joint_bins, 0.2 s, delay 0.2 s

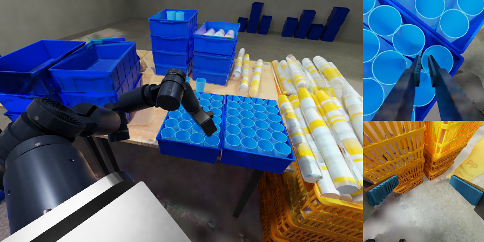R joints 113 -91 73 76 -10 -52 -158, 645 -406 -56, 75 1 -67, -1 -100 -2, 92. L joints -124 -57 133 -125 -37 97 -41, 554 364 133, 42 -18 -89, -29 -95 5, 13. Torso joints 529. Base. Head 48 41. Camera 123 60 645, 51 56 -66, 74 -67 0

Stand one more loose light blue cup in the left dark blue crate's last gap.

128 128 128 128 128 128 128 254 112 125 127 130 117 138 125 141 128 128 128 128 128 128
